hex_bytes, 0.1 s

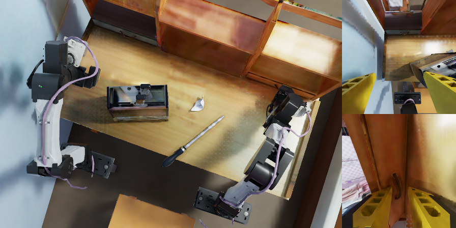R 437 1470 354, 27 64 72, -23 77 -60, 30. L -286 1181 366, 14 87 47, 95 1 -31, 94. Camera 1507, 0 98 18, 100 0 0

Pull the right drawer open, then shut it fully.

8098227FE7E48027FFB3E800800800800800800000
